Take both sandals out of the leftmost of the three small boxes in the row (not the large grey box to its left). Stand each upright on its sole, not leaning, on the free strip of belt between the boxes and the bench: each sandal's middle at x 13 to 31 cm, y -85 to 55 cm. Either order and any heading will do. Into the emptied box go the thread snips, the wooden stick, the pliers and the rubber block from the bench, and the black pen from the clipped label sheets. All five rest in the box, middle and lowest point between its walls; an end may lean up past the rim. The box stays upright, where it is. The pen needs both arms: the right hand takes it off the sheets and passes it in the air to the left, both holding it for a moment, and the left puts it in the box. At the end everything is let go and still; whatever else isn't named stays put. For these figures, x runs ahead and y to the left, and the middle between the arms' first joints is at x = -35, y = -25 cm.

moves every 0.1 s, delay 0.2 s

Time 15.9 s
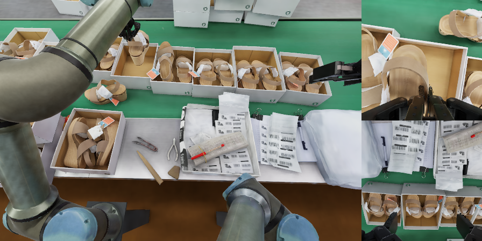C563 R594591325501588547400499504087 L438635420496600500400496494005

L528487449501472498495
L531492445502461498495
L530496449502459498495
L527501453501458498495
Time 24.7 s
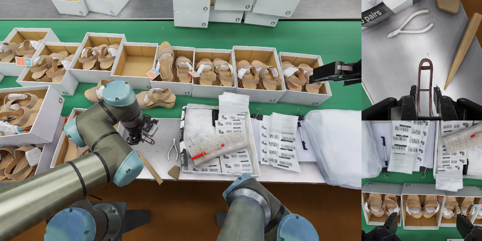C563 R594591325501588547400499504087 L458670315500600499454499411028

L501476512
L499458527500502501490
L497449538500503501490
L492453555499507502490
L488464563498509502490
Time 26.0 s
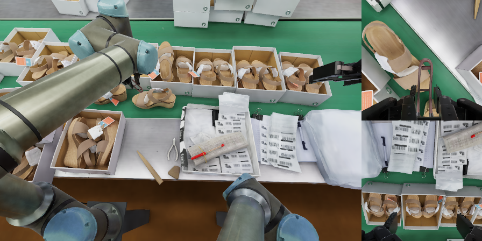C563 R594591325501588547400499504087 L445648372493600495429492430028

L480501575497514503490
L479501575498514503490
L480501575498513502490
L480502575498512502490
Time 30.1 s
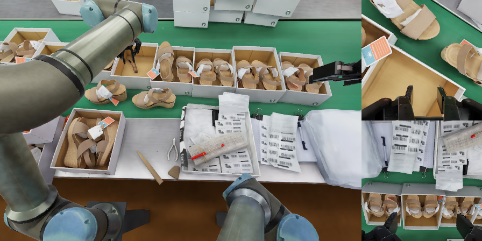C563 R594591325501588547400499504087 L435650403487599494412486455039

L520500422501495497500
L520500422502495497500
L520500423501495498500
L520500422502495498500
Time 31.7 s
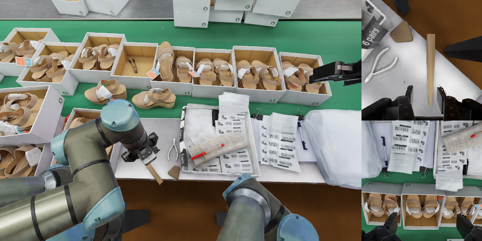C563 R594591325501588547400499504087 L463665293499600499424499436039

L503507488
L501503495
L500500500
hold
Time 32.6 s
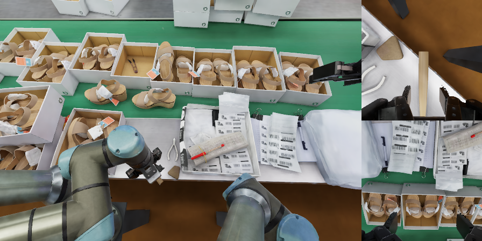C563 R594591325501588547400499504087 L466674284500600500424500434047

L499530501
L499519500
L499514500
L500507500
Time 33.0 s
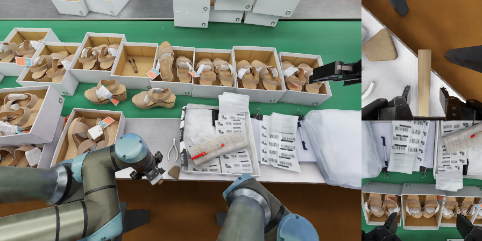C563 R594591325501588547400499504087 L465688285500600500425500434047

L500503500
hold
hold
hold
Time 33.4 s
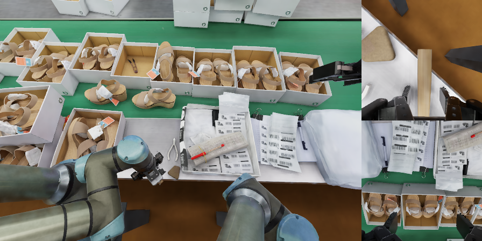C563 R594591325501588547400499504087 L465690285500600500425500434047

hold
L500500500500500500460
L500500500500500500460
L500500500500500500460
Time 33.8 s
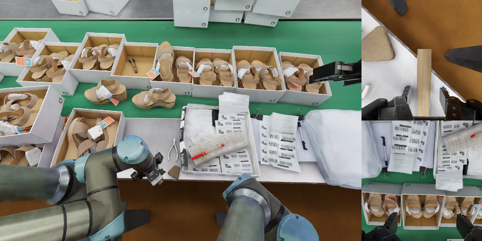C563 R594591325501588547400499504087 L465690285499600500425500434047

L500500500500500500468
L500500500500500500480
L500500500500500500481
L500500500500500500481
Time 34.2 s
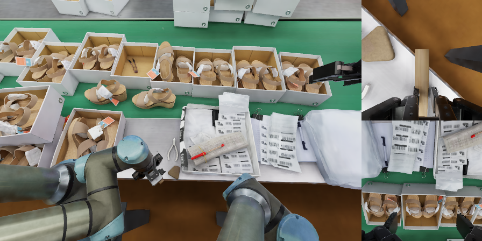C563 R594591325501588547400499504087 L465690285499600500425500434020

hold
L500491502
L500481503
L501466515
L501459524
L502460532
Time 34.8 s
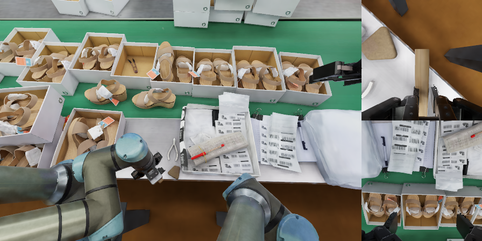C563 R594591325501588547400499504087 L465684286499600500425499434020

L501467532
L501479526
L501485519
L501494509
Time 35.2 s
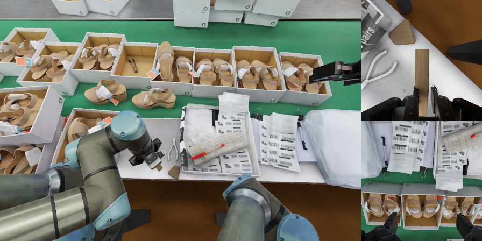C563 R594591325501588547400499504087 L465671298499600500425500434020

L500497504
hold
hold
hold
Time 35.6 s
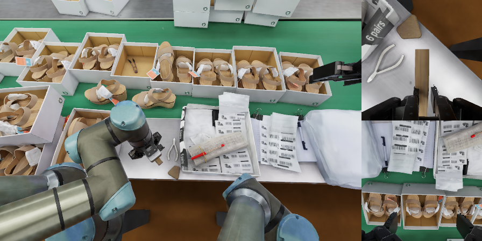C563 R594591325501588547400499504087 L465670300499600500425500434020

hold
L500489506
L500477513
L499459529499501500490
L497451540499502501490
L491454556499504502490
L486463564499505503490
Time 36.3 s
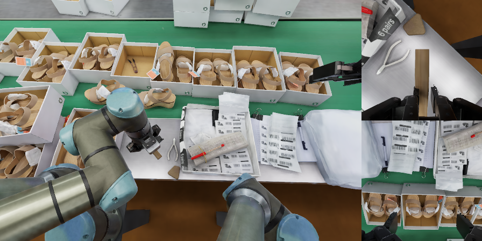C563 R594591325501588547400499504087 L465660306499600499424499435020

L479480572498506503490
L477490573498507503490
L474499574498508504490
L474500574498508504490
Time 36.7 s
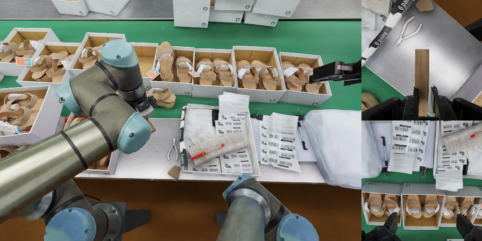C563 R594591325501588547400499504087 L458648333495600497420495441020

L473501574498508505490
L473501574497508504490
L473501574497509505490
L473501574497509504490
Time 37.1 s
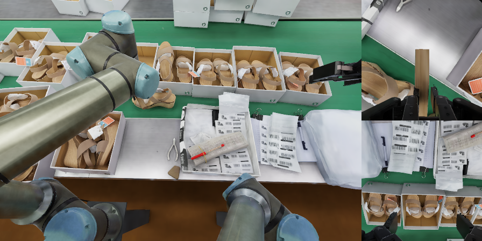C563 R594591325501588547400499504087 L449648356490599496415489449020

L474501573498508505490
L474501574498507504490
L474501574498507504490
L473502574498507503490
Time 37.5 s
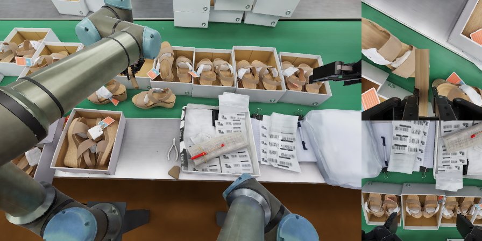C563 R594591325501588547400499504087 L440648383484599494411483458020

L474511569498506503490
L475521565499505503490
L481543547499503502490
L486557532
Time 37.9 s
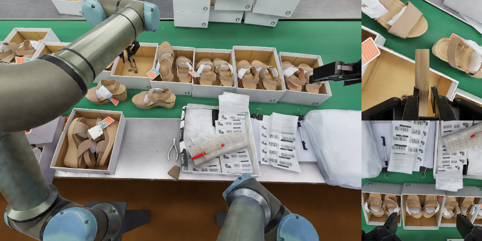C563 R594591325501588547400499504087 L430650409480598493408478466020

L492569512
L495570502
L498559496
L498547497
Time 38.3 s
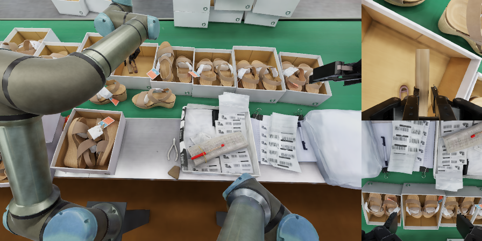C563 R594591325501588547400499504087 L425674420478597493408477468020

L499529499
L499521498
L499509499
L499505499
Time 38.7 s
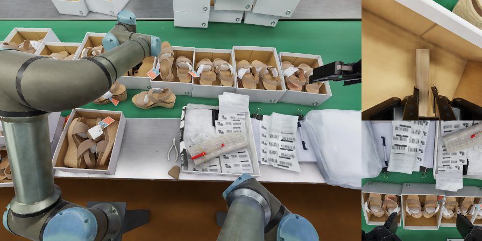C563 R594591325501588547400499504087 L425686419478597493408477468020

hold
hold
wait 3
L500500500500500500514
L500500500500500500514
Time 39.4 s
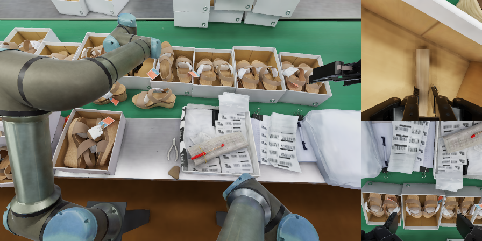C563 R594591325501588547400499504087 L425688419478597492408477468020

L500500500500500500514
L500500500500500500508
hold
hold
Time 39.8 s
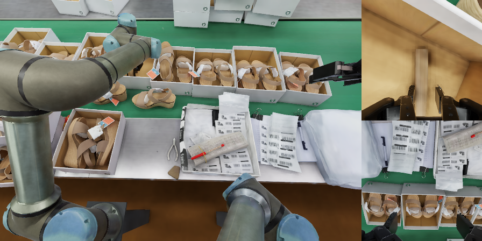C563 R594591325501588547400499504087 L425688419478597492408477468033

L500485500
L501471500
L501444501
L501429501
L506422492501502498500
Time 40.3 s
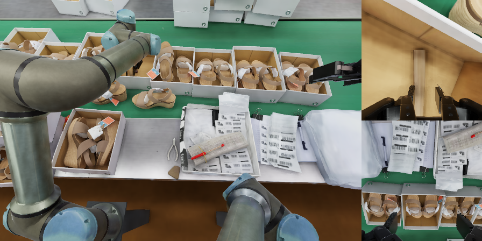C563 R594591325501588547400499504087 L424682418478597492408477468033

L511426482501504497500
L524445462501506495500
L533462448501506495500
L541484434501506494500
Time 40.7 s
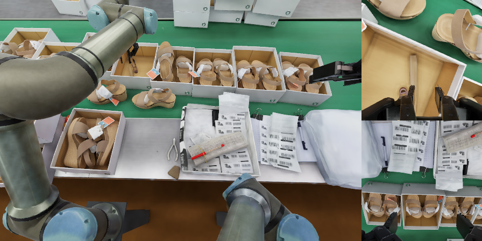C563 R594591325501588547400499504087 L427656414480598493407479471033

L542492431501506494500
L543500429501507493500
L543499429501508493500
L544500429501509492500
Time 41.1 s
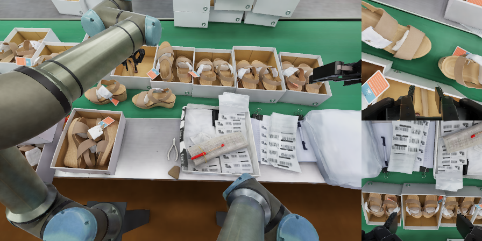C563 R594591325501588547400499504087 L441650392487599496403486478033

L543499429501509492500
L543500429501508492500
L543500429501508493500
L543505429501508493500
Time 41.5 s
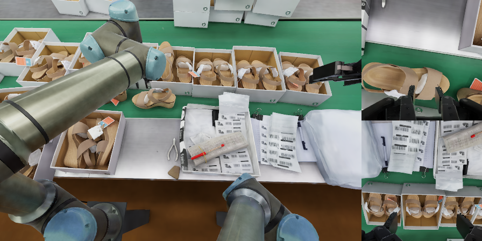C563 R594591325501588547400499504087 L457650366496600498401496489033

L543510430501508493500
L541521432501507493500
L539530435501506494500
L533537444501505495500
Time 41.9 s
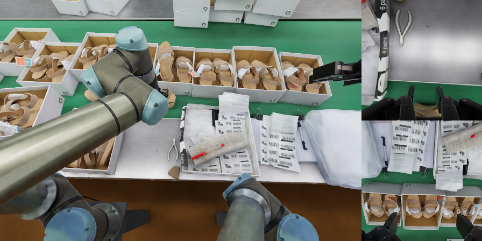C563 R594591325501588547400499504087 L472653340505600499400505499033

L528538453500504496500
L519529468500503498500
L514521477
L507510490
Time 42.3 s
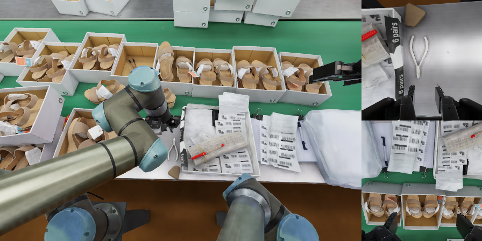C563 R594591325501588547400499504087 L485667320511599499401511505033

L503505495
hold
hold
hold
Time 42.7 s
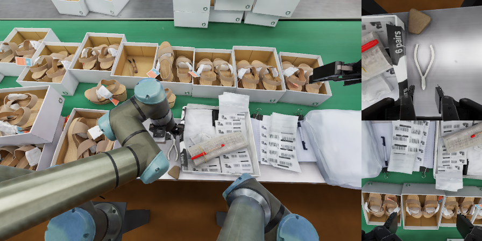C563 R594591325501588547400499504087 L487670317511599499401511506033

L501509500
L503520500
L505535500
L506542499500501499500
L505539499
L504530499
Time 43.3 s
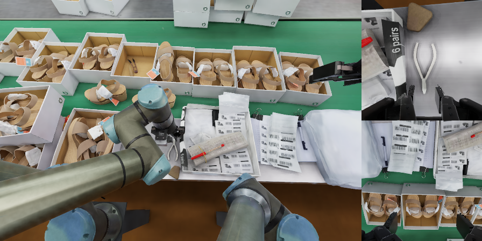C563 R594591325501588547400499504087 L488678317511599499401511506033

L503519499
L502514499
L501507499
L500503500
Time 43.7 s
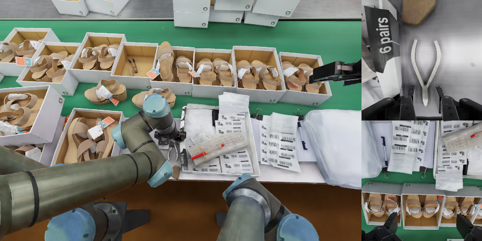C563 R594591325501588547400499504087 L489689317512599499401512507033

hold
hold
L500500500500500500467
L500500500500500500467
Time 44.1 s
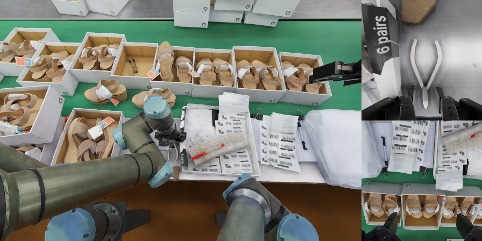C563 R594591325501588547400499504087 L489689317512599499401512507033

L500500500500500500467
L500500500500500500477
L500500500500500500477
L500500500500500500477
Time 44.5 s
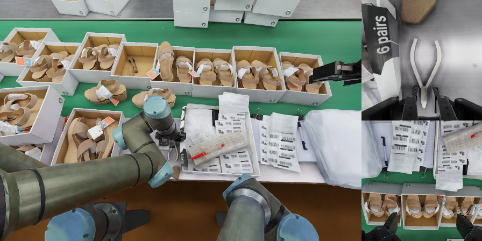C563 R594591325501588547400499504087 L489689317512599499401512507023

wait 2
L500488500
L500475500
L501458502
L500451503
L500457504
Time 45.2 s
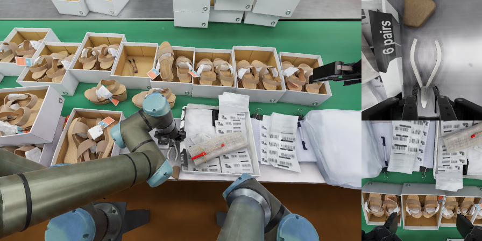C563 R594591325501588547400499504087 L489684317512599499401512507023

L500468503
L501485502
L501493501
hold
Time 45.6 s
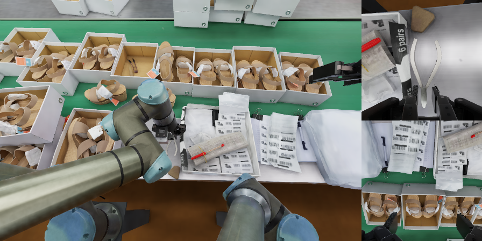C563 R594591325501588547400499504087 L489670318512599499401512507023

hold
L500487505
L500474510
L496455526500497500490
L492446537500494501490
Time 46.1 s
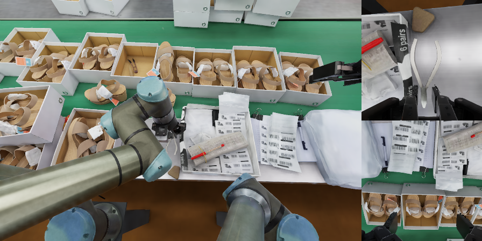C563 R594591325501588547400499504087 L489666319512599499401512507023

L481453555499490501490
L474467563499488502490
L466486571499485502490
L465494571500483503490
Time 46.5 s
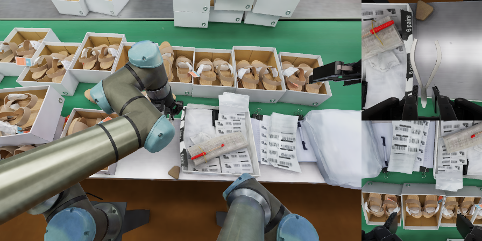C563 R594591325501588547400499504087 L483650337510599499401510496023

L462501572499482503490
L463501572499481503490
L463501572499481503490
L463501572499480503490
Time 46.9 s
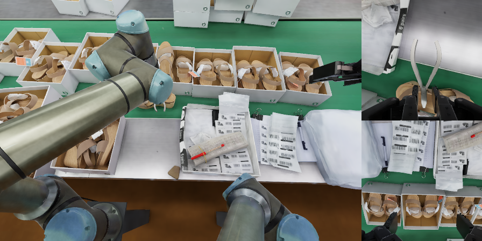C563 R594591325501588547400499504087 L470648363507600500404507474023

L462501572499480503490
L462501572499481503490
L463501571499482503490
L463501571499483502490
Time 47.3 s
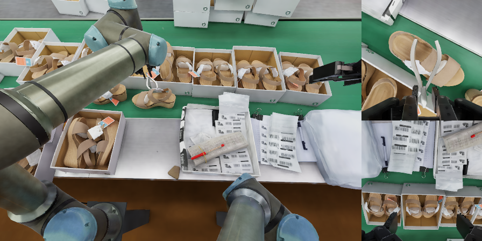C563 R594591325501588547400499504087 L458648386503600501411503454023

L464510568499485502490
L465518565500488502490
L474540548500492501490
L481555534500495501490
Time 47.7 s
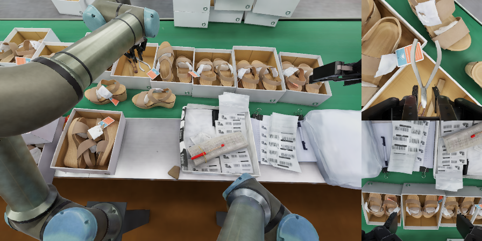C563 R594591325501588547400499504087 L443652414500600500424500435023

L492570513
L497573503
L500563495
L501551496
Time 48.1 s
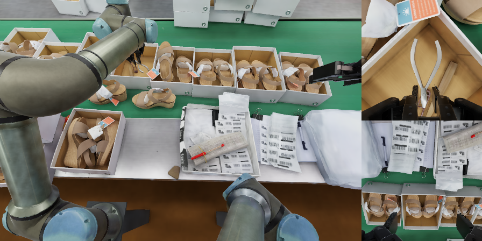C563 R594591325501588547400499504087 L438670422499600500427499432023

L501532497
L501522498
L501509499
L501505499
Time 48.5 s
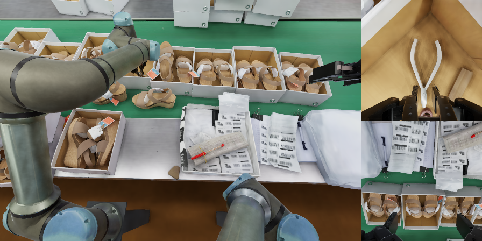C563 R594591325501588547400499504087 L438687421499600500427499432023

hold
hold
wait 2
L501501499500500500514
L500500500500500500512
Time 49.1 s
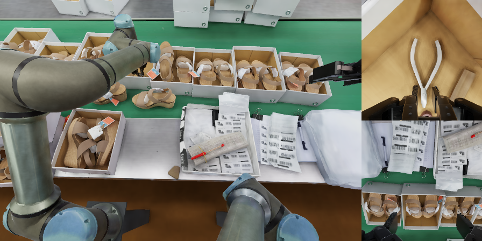C563 R594591325501588547400499504087 L438689421499600500427499432023

L500500500500500500512
L500499500500500500507
hold
hold
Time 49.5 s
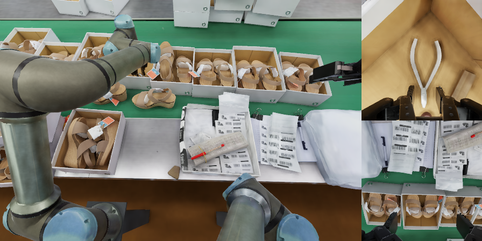C563 R594591325501588547400499504087 L438689420499600500427499432035

L500485501
L500471501
L500445501
L500429501
L503421493500505499500
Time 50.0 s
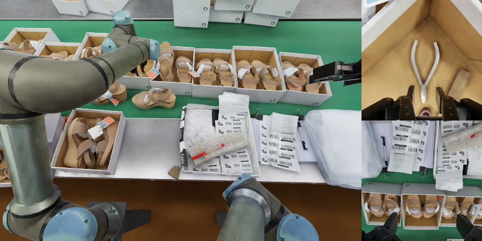C563 R594591325501588547400499504087 L438683420499600499427499432035

L506424484500510499500
L514442463500515500500
L520457448501516500500
L525481432501519500500
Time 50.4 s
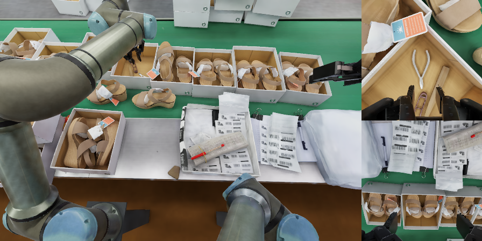C563 R594591325501588547400499504087 L440657416500600499422499438035

L527491428501521500500
L528499424500523500500
L528498424500524500500
L528499424500525500500
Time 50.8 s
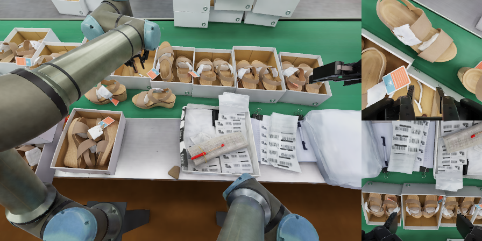C563 R594591325501588547400499504087 L449650392499600500409499459035

L529499424500526500500
L528499424500527500500
L528499424500527500500
L528500423501527499500
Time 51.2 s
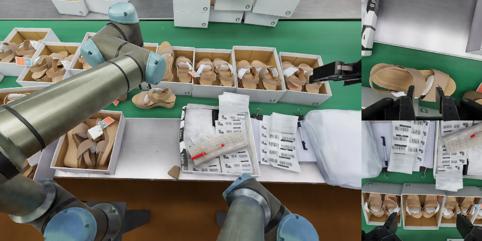C563 R594591325501588547400499504087 L460650364499600499401499490035

L528500424501527499500
L528504424500526499500
L529507425500525500500
L528516425500524500500
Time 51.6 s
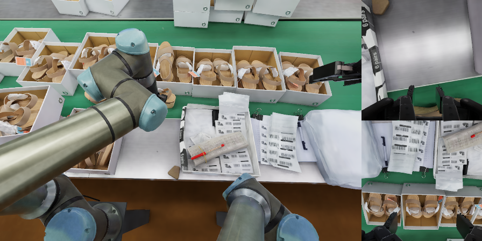C563 R594591325501588547400499504087 L470650336500600500403500524035

L527520427501523500500
L526528429500521500500
L526532430500519500500
L523532438500516500500
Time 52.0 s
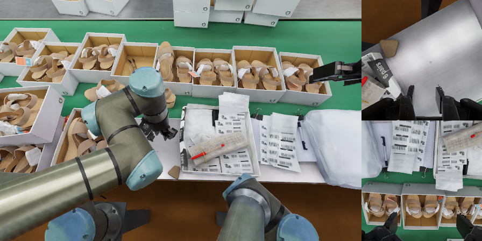C563 R594591325501588547400499504087 L481657309499600500414499552035

L521528444500513500500
L515520461500508500500
L510514472500505500500
L504506488
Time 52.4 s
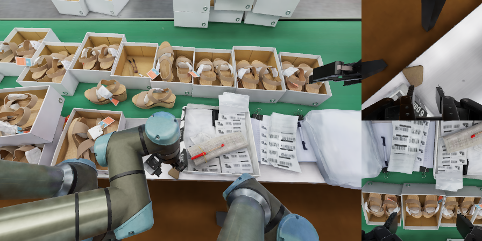C563 R594591325501588547400499504087 L489668287499600500426499567035

L502502495
hold
hold
L501510500500500499534
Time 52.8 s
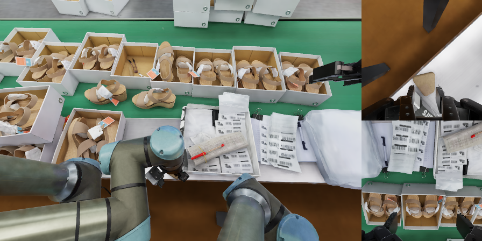C563 R594591325501588547400499504087 L491670282499600500428499570035

L500520499500500499534
L499535498500500500534
L499541498500500500522
L500538499500500500510
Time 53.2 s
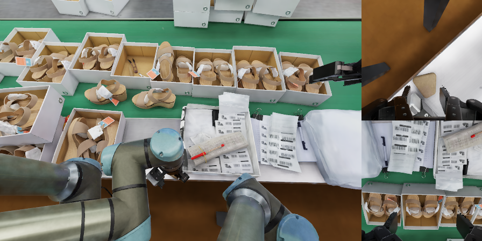C563 R594591325501588547400499504087 L491675282500600500428500570053

L500530500
L500518500
L499514500
L500506500
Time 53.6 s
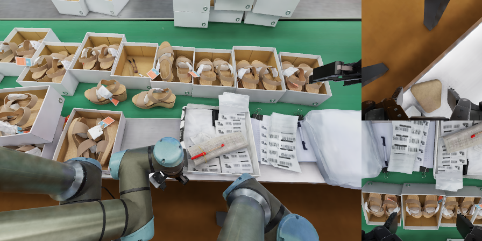C563 R594591325501588547400499504087 L491688282500600500428500570069

L500503500
hold
hold
L500500500500500500460
